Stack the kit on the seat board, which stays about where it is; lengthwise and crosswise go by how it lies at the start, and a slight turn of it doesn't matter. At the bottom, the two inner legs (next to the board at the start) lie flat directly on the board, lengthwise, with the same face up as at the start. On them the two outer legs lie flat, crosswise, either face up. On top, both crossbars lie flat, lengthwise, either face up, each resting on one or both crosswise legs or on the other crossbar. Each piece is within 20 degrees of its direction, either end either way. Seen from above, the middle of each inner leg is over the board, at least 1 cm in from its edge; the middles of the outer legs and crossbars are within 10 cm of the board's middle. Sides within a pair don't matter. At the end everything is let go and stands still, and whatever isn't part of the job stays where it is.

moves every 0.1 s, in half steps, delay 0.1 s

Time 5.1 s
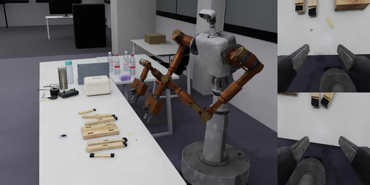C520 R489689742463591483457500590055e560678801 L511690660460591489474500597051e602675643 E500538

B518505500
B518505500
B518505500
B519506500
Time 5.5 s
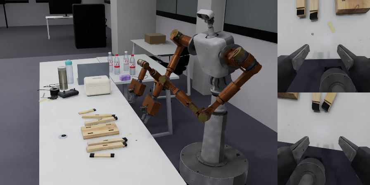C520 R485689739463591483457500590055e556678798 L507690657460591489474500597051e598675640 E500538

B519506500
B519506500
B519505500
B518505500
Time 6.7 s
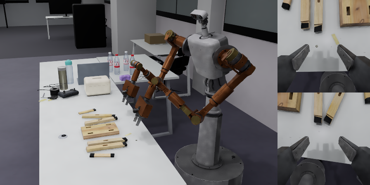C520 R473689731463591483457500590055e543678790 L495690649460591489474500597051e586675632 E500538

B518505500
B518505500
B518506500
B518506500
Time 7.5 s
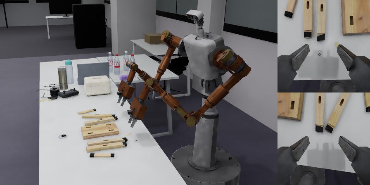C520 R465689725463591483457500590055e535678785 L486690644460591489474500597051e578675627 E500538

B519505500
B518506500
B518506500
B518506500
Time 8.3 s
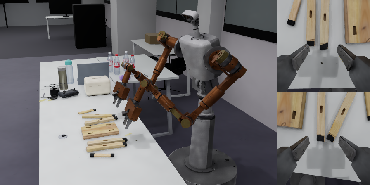C520 R457689720463591483457500590055e527678779 L478690638460591489474500597051e570675622 E500538

B519505500
B519505500
B519506500
B519506500
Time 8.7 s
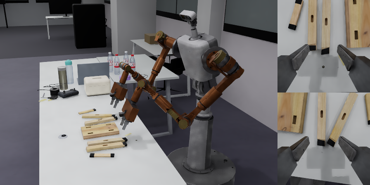C520 R453689717463591483457500590055e523678777 L474690636460591489474500597051e566675619 E500538

B518506500
B518505500
B518505500
B518505500
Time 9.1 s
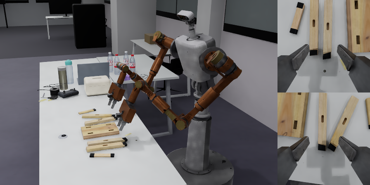C520 R449689715463591483457500590055e519678774 L470690633460591489474500597051e562675616 E500538

B519505500
B519506500
B519506500
B518506500
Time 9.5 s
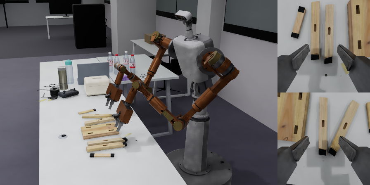C520 R444689712463591483457500590055e515678771 L466690630460591489474500597051e557675614 E500538

B518505500
B513504500
B509503500
hold
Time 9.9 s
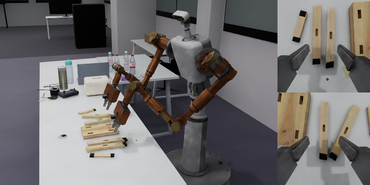C520 R441689709463591483457500590055e511678769 L462690628460591489474500597051e554675611 E500538

hold
hold
hold
hold
R480522491501500498507 L480512510499502497500
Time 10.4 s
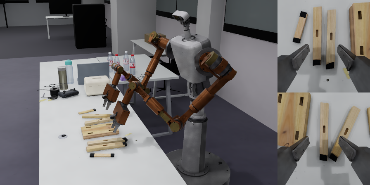C520 R440689709463591483457500590055e510678769 L462690627460591489474500597051e553674610 E500538

R459542484501500498507 L460524518
R459574484500502500500 L450544523500504500500e474484483
R465600486e496512530 L445562526e476484477
R484588492e497512535 L466556512
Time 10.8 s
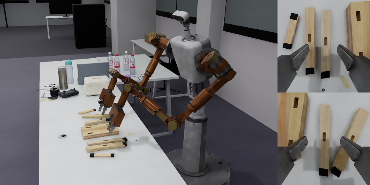C520 R432700705463591482458500591061e510678770 L453697632461591490476501597051e550672610 E500538

R496564501 L488544504
R499536502501502498492 L499528502e500500477
R502518501501502498492 L503516499e495494471
R500506500500500500467 L500506494
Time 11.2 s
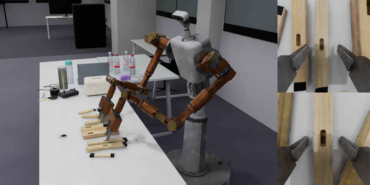C520 R431712706464592483459500591056e510680774 L451705633461592490476501597051e549672607 E500538

R500504500500500500469e487502514
R500502500500500500487e487500514
R500500500500500500491 Le493496489
R501476498500500500491 Le493494485
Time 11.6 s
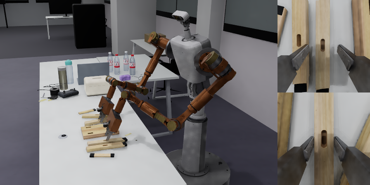C520 R431712705463591483459501591033e508680775 L451705633461592489476501597051e548671605 E500538

R501454498500500500491
R499440460500506500490
R496432418500512500490
R498456387497512501490 Le491490478
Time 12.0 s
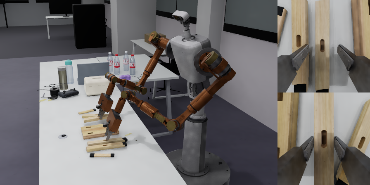C520 R430704702463592486463500593033e505677770 L450705633461591489476501597051e548671603 E500538

R498490375499512502490e476446416 Le489490475
R499502403e476456441
R498502438
R500502470
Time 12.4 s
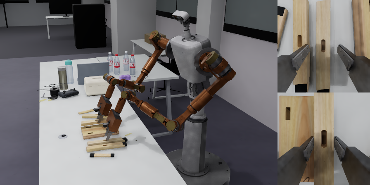C520 R431701679462592488468500595033e501668754 L450705632461591489476501597051e547670601 E500538

R500498494
hold
hold
hold
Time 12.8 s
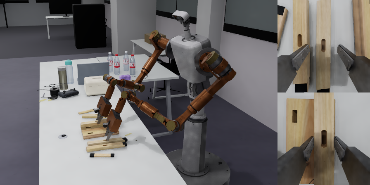C520 R431701676462592487468500595033e500666752 L451705632461591489476501597051e547670600 E500538

hold
R500518500 L499512502
R500536500 L499524504
R500526500 L499528504
R500514500 L502530501
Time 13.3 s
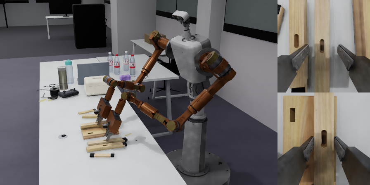C520 R431705676462592487468500595033e501667753 L450708633461591490476501597051e547670600 E500538

R500506500500500500519 L502522501e501498485
R500502500498500499519e486500510 L502516501e498496482
R500478500500500500507e481496506 L499510496500502500472
R497456501 L501504498500502500472
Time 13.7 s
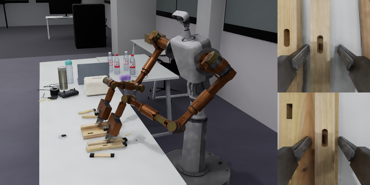C520 R431706676462592487468500595052e500667754 L450712633461591490476501597042e548670598 E500538

R495452534500506500500 L500502500500500500490
R491458571500514500500 L500502500500500500490
R485492600500522500500 L500482500500500500490
R485520613500524500500 L500462500e480486489
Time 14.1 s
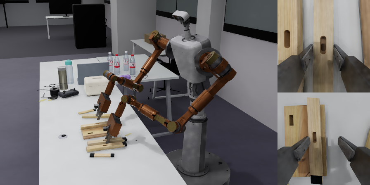C520 R429696685460591489475501597052e498668757 L450712633461591490477501597033e547670598 E500538

R485532624501526498500 L494432513500498500490e464472500
R485532624500526500500 L484406522498496499490
R485530618500522500500 L465426558500494500490
R487530612501518498500 L451456589500492500490
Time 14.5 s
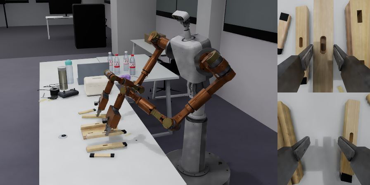C520 R426702710460591497493501600052e501676771 L448698636461591488474502597033e540664601 E500538

R490520579500510500500 L449480601500494500490
R495514551 L450494597499496502490
R499506523 L463502570e462454542
R500502506 L475500549e469462517
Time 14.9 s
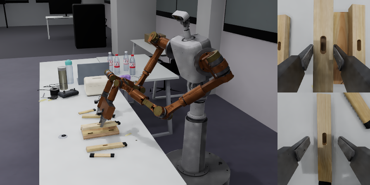C520 R424706727460592500501501600052e503680781 L438695656462592487470501596033e530655616 E500538

L485498518
L496498505
hold
hold
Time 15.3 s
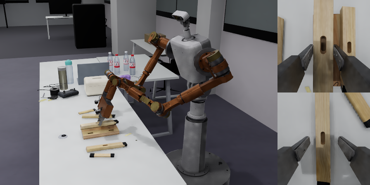C520 R424706727460592500501501600052e503680781 L436696660462592487470502595033e527651618 E500538

R501512498500498500500 L501522498
R499522496502496501500 L501544498502498501490
R501528496 L503546499
R501530498 L503540497e501500485
R500524500 L501526498e494492481
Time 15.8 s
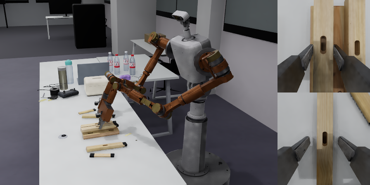C520 R424710726459591499498500600052e504681782 L436703660462592487469500595033e528653618 E500538

R500514500 L501512498
R500508500500500500472 L500506500500500500518
R500504500500500500472 L500504500500500500518
R500502500498500499489 L500480500500500500507e484482484
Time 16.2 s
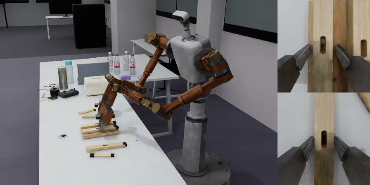C520 R424712726459591499498500600034e505681783 L436705660461591487470501595047e527652615 E500538

R500500500498500499491 L501456498e477472480
R502480501500500500491 L508450465
R503458499500500500491 L520456435
R503438491500478500490 L532488405500502500500
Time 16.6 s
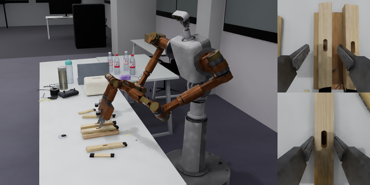C520 R425711726460592499498500600033e504681783 L437697656461591488470500595051e526650608 E500538

R503422480500454500490 L540520389
R506436468500444500490 L542534381
R511452455500438500490 L542532383498502499500
R518472447498438499490 L538530393
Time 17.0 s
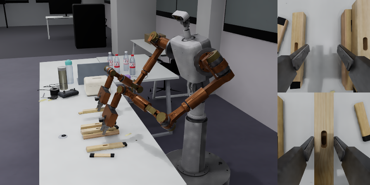C520 R426697721463592486464500593033e498678784 L445700634461591488471500596051e534657590 E500538

R520484439498438499490e482490498 L537528396
R521494437500436500490e484490492 L528522423
R522498436497436501490 L519516449e533516471
R522502434498436499490 L510506478e518510491
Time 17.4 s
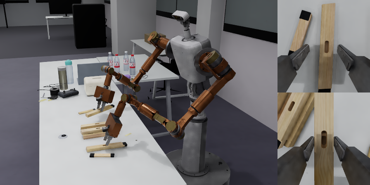C520 R431694707474592470424500566033e492676784 L452705615461591487471501596051e544661575 E500538

R521502439500438500490 L503502497
R521498438498438499490
R521498438498438499490
R522498436500436500490
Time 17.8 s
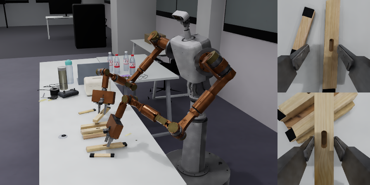C520 R436695693492592461403501522033e486671780 L453705613462592488471501596051e546662574 E500538

R522500436500436500490e475466449
R524498430498442499490e483464437
R528498423498446499490
R522498436498470499490
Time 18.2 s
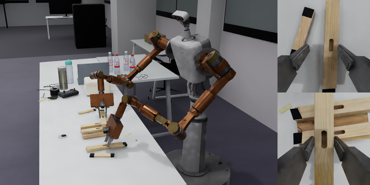C520 R440696680510592461403500477033e480664771 L453705613462592488471501596051e546662574 E500538

R517498449498494499490
R510498472
R503498492e510498484
Re510502491
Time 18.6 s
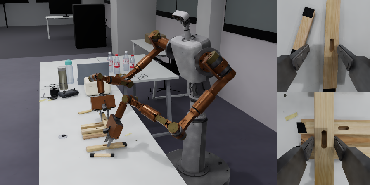C520 R444695671513591461405500468033e479660764 L453705613462592488471501596051e546662574 E500538

hold
hold
hold
hold
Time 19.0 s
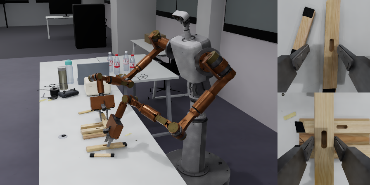C520 R443695671513591461405500469033e480661763 L453705613462592488471501596051e546662574 E500538

hold
R501516498 L495502513500504500500
R501532498 L491504526501506498500
R500526500 L492512523502506501500
R500514500 L495520515
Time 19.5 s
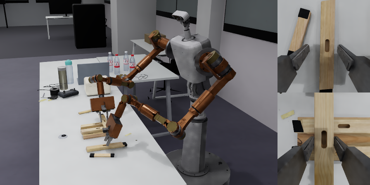C520 R443699671513591461405500469033e481661763 L451705616461591489474501596051e545662576 E500538

R500506500502500501519e515502488 L500528506
R500502500502500501519e516502484 L499530502
R503476499500500500507 L501524498
R500452500 L502516501
